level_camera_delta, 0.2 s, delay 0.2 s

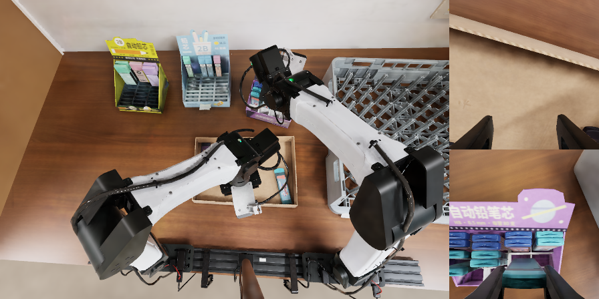R 124 579 406, 23 76 61, 93 2 -37, 30. L -7 674 162, -1 100 0, -97 -1 -24, 44. Camera 750, -7 93 37, 100 7 0

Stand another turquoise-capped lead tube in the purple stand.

R496503505500498503490 L500500500500500500499
